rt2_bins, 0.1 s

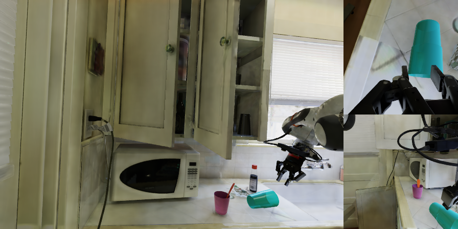R 491 -460 155, 22 44 -87, 97 -16 16, 35. Camera 89 503 476, 84 -54 0, -54 -84 5

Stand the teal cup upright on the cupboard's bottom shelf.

0 128 126 117 133 130 124 147
